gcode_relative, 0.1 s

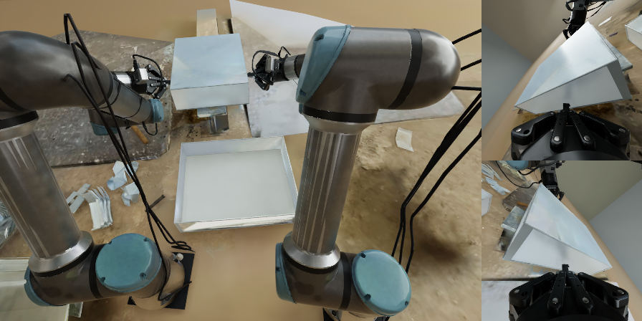R 707 36 178, 43 76 -48, 74 -1 67, 0. L 654 345 176, 67 -56 -48, -70 -26 -67, 0. Camera -111 -8 766, 58 7 -81, 8 -100 -3

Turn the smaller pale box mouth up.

T1 G91 G1 X0.0 Y0.0 Z0.0 A0.0 B0.0 C0.0 S0.1
T2 G91 G1 X0.0 Y0.0 Z0.0 A0.0 B0.0 C0.0 S0.5
